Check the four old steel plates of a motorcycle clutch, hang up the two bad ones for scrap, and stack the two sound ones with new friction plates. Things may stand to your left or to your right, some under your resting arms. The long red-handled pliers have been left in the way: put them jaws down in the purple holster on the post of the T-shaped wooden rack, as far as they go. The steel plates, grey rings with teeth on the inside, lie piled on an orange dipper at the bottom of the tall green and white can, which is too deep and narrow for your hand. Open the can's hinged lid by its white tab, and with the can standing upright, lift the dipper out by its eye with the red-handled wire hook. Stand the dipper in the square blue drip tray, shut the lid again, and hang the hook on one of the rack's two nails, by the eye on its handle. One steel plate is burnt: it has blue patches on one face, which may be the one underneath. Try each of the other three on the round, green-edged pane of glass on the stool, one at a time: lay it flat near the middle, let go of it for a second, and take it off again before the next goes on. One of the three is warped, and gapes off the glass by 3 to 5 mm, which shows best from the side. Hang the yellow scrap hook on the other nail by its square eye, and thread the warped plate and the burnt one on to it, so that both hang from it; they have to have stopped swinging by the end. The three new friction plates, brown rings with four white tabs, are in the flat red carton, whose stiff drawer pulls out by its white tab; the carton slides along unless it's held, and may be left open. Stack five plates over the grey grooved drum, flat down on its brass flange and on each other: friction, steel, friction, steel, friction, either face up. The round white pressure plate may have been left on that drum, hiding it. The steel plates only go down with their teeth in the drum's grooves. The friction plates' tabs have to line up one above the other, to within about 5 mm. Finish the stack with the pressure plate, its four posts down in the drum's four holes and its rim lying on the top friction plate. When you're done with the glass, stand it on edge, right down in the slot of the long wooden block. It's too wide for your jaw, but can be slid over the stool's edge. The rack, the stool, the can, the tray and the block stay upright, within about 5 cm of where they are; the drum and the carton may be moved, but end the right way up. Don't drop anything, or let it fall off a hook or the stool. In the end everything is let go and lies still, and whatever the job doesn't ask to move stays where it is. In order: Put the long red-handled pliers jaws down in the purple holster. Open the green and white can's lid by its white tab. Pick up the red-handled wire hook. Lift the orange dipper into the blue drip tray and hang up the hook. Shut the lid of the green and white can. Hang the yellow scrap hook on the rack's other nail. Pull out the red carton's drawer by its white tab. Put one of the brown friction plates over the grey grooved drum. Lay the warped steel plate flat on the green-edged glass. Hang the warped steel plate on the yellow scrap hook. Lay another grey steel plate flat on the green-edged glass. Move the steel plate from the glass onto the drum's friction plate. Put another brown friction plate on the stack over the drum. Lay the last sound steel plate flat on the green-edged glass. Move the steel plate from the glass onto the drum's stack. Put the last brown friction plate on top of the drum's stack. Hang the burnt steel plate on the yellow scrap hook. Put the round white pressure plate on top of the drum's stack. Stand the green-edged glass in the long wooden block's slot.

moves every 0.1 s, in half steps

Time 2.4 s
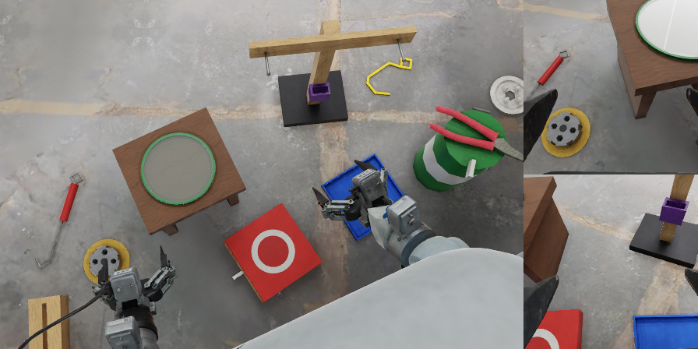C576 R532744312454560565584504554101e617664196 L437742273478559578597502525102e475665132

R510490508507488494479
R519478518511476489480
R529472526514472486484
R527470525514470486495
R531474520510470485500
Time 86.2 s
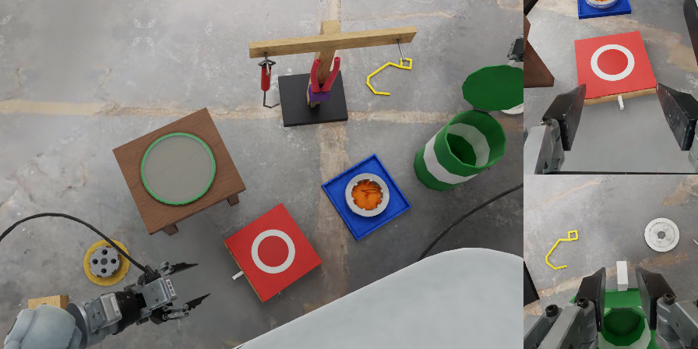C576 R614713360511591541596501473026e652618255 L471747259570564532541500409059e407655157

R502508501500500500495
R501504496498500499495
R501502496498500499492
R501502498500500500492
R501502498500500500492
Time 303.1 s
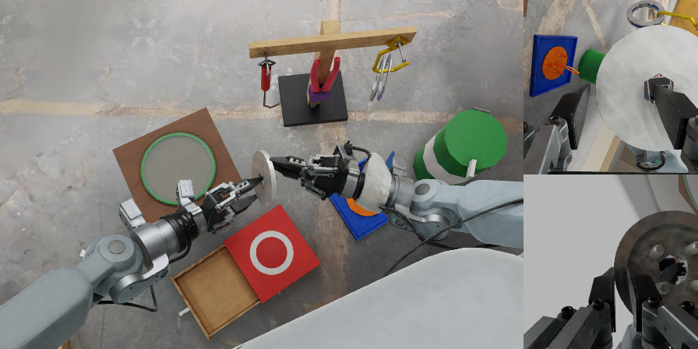C576 R501718310403493524482588456012e635660271 L497735302577538551517411542052e391652208

L501502496
L501502496
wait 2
L500500496
L500498496
L500498496500500500460
L501498498501500498460
L501498498500500500460
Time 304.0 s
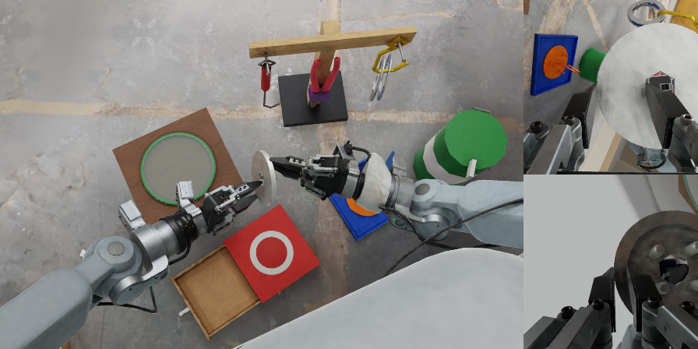C576 R501718310403493524482588456012e635660271 L497735301577538551517411542040e391652208

L501500498498500499461
L501500498500500500461
L501500498500500500461
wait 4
R500500500500500500514
R500500500500500500512
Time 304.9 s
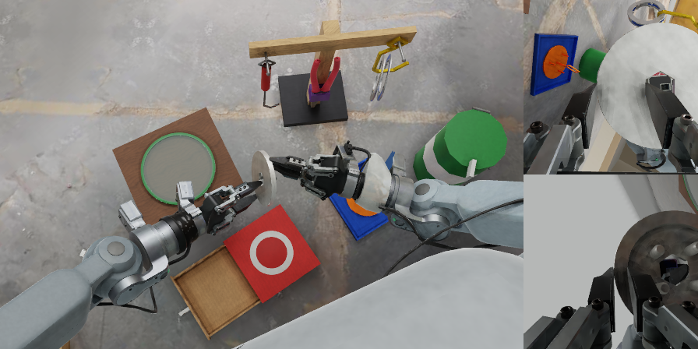C576 R501718310403493524482588456013e635660271 L497735301577539551517411542040e391652207

R500500500500500500510
L501496503
L501496503
L501496503
L501496503
L501496503
L501496503
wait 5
R513504499 L479498492
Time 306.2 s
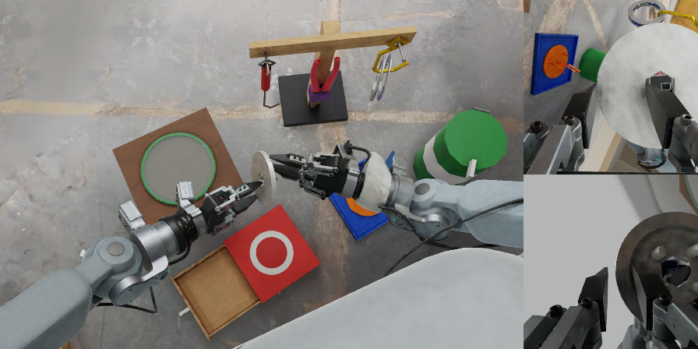C576 R501717310403492524482588456022e635660271 L497735301577538550516411543040e390651206

R528506500 L458494486499498504490
R540512500 L438504477500496513490
R542514501 L440510467499494519490
R539514500 L448514463497494518490
R538516501 L450512462497496518490
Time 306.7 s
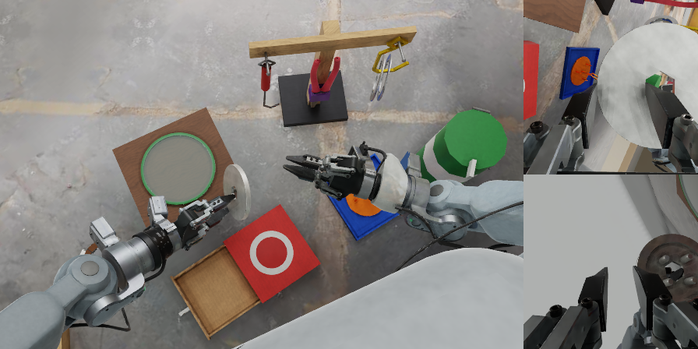C576 R509718310403492524481588456022e637656271 L483737294570548553526414544040e387643197

R540516502502500494500 L444514462499494521490
R542518503503500493500 L440516460499492521490e497470445
R526518505507498488484 L443516457497494520490e501472447
R509518505510496485484e506478519 L443516459497494520490
R499512508510496485489e503478520 L442516461497494520490
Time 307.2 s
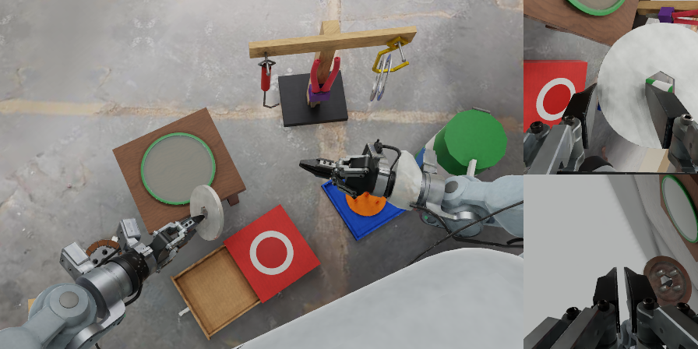C576 R515722311403499523489591460007e639652273 L469740286557560555538421547040e386636186

R488510508511494483500 L443518459497494520490
R482510508514494480500 L442520457497494520490
R479506511514494480500 L442520455497494520490
R478504513513494482500 L442522455495494519490
R478504513515496482500 L444524455493494519490
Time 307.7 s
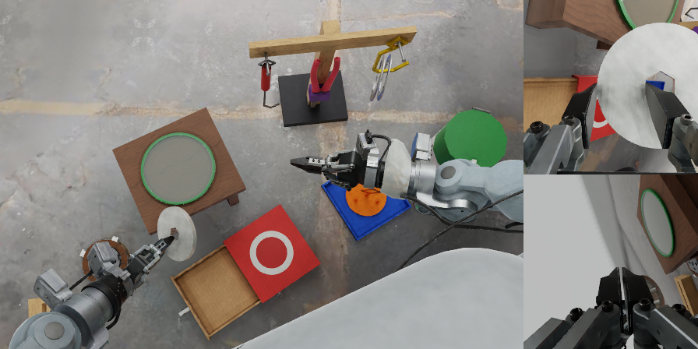C576 R510727313403516518510595471003e640648276 L452745275541572556551431552040e387627178

R478506513514496480500 L442524457494494521490
R477506511514494480500 L442526457492494521490
R476502512516494480500 L445528454491494518490
R476506512514494480500 L444530455491496518490
R486500510508496490500 L466520470493498512490
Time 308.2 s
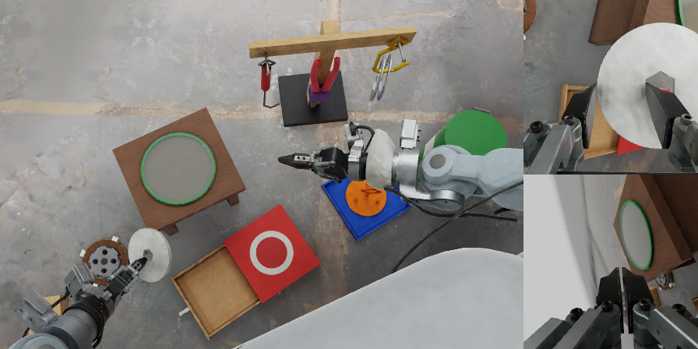C576 R505730315406531516529594483003e639647279 L438751266526581553559443558040e388622173

R485498511508496490500 L464522471493496512490
R483508511511496483500 L449528464490496515490
R476502512515496482500 L441534452487496518490
R483498506510496491500 L460524470491498512490
R483500506508496490500 L461524468491496512490
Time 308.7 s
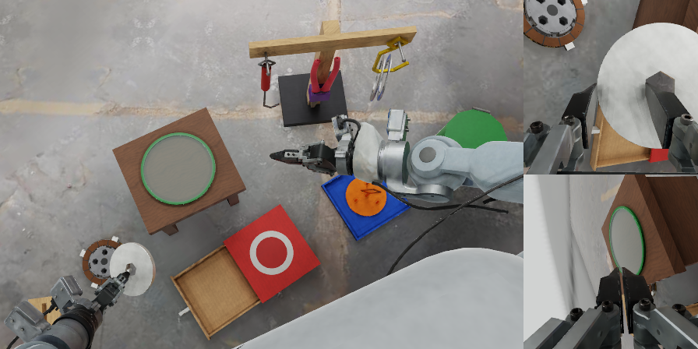C576 R501732317411542515541591492003e638648280 L428757259515587547563455563040e388621172

R481510510511496483500 L448530461490496515490
R474504512513494482500 L438536453487496518490
R483500506508496490500 L457526467491496512490
R483502506509496488500e492516499 L458524469493496512490
R483512506511496481500 L448530461490498515490
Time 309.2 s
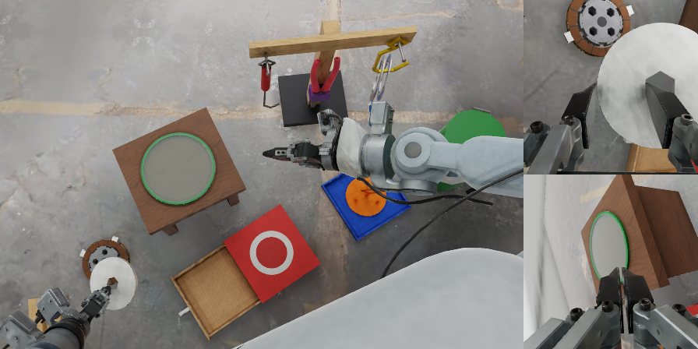C576 R497736319418554516555583503003e636651282 L417763251503591541566468568040e388622172

R475502510513496483500 L438536453487496518490
R482498508508496490500 L460524470491496512490
R483502506508496490500 L463524469491498512490e504512495
R483510506511496483500 L449530459487498517490e504516495
R476508506511494481500 L437536451487496518490
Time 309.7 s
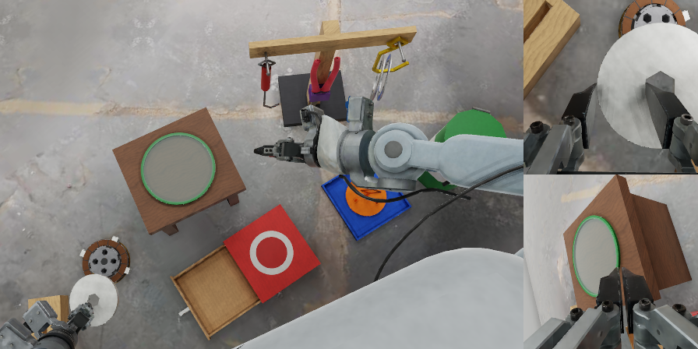C576 R493738321426564519567573512003e631656284 L405769243490594532568483571040e388624172

R481500506508496490500 L460524470491496512490
R483502506508496490500 L458524469491496512490
R483512506511494483500 L448528461490496515490
R474508507513494482500 L435534450487496518490
R483502504509496488500 L460524466491498514490
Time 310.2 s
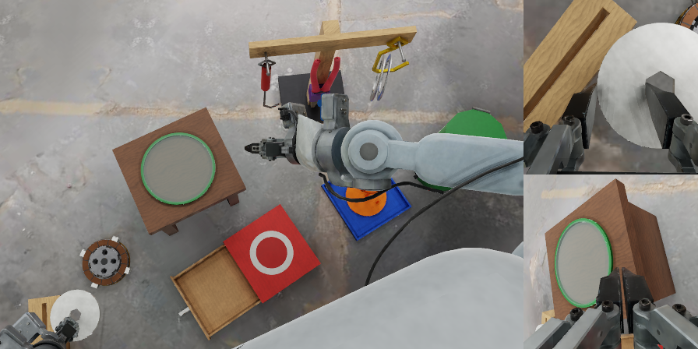C576 R489740323434572522575563521003e625662288 L395775236478595524567496574040e388627174

R479506505510494485500 L482510485498498506490
R474516512517492472500 L495504492
R462514511519492471500e426554521 L493502491
R465516514519492471500e422550520 L491502490
R480512507511496483500 L493502491
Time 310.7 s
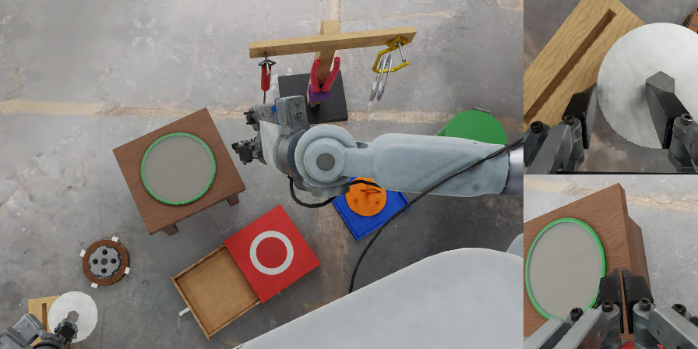C576 R483743325449581529585541534003e611672292 L394776235477594524567498574040e388628174

R481510510510496485500 L493502491
R487516512512494479500 L495502492
R476512508511494483500 L496502494
R489510507506498489500 L497500497
R492508505504498491500 L497500497
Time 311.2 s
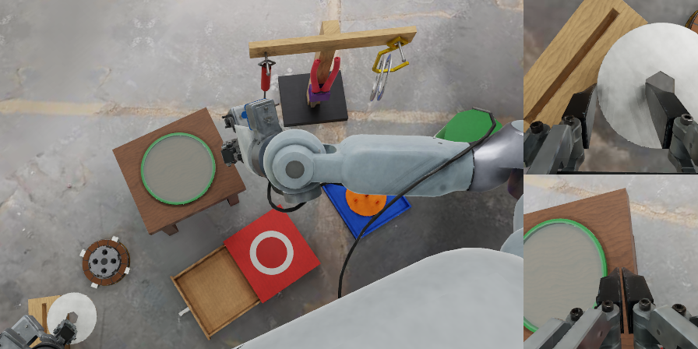C576 R478745327459584535588526540003e600677296 L393776234476594524567498575040e388628174

R493508508507496488500
R486508508509496488500
R490510505507498488500
R492510505507498488500
R492508505505498491500
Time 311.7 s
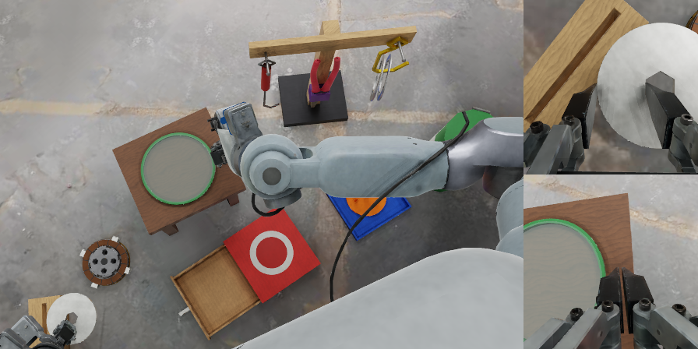C576 R476747328468586539589514544003e592679298 L393776234476594523566498575040e388628174

R497506503
R501504503
R503502503
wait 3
L504504517
L509508533
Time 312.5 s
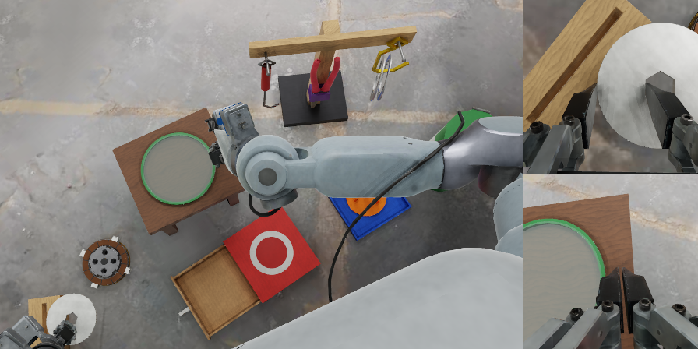C576 R476747329469586540589512544003e590679299 L393777235476594523566499575040e388629175

L517510558
L515510568500502500490
L517512573
L518512577
L519514575
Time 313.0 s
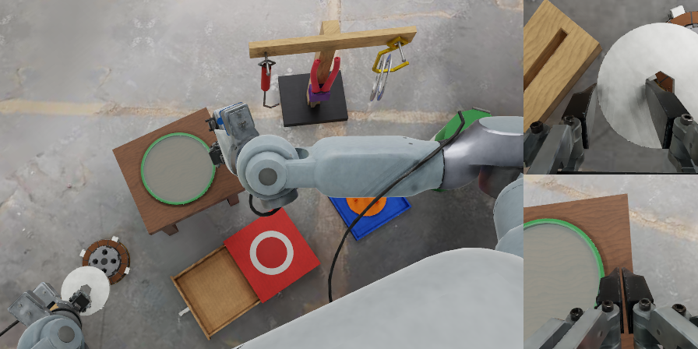C576 R476748329469586540589512544003e590679299 L398780248476595522567500574040e388638182

L516514577
L515514574
L513510567e511542528
L507504543e508528512
L502510518
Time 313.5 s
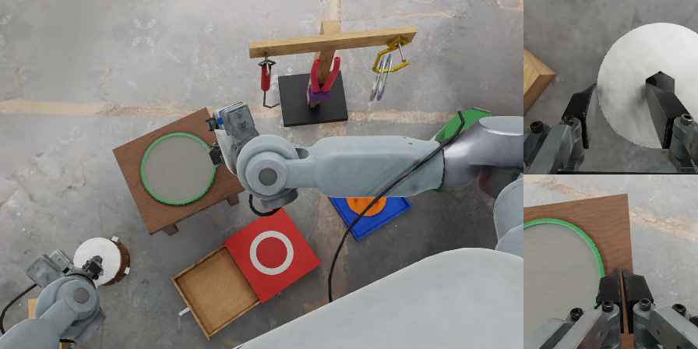C576 R476748329469586540589512544003e590679299 L401783264476594523567499574040e390648189

L502520505
L504522506
L501522503
L500522500
L502522501
